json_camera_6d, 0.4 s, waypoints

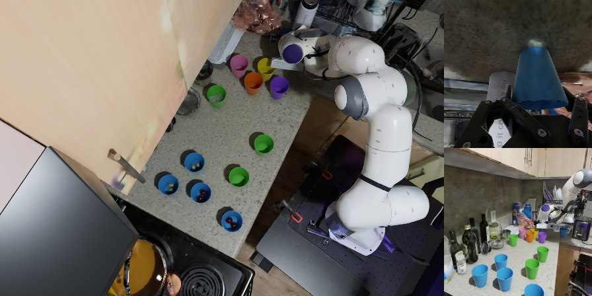R 281 -483 1561, 10 -44 89, -99 -14 4, 78. Camera 1424, 0 -28 -96
{"arm": {"position": [0.281, -0.483, 1.561], "rotation": [-0.107, 0.886, 0.452, -0.990, -0.139, 0.038], "gripper": 0.078}}

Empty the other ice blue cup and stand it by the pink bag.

{"arm": {"position": [0.280, -0.482, 1.562], "rotation": [-0.103, 0.887, 0.450, -0.991, -0.131, 0.031], "gripper": 0.038}}
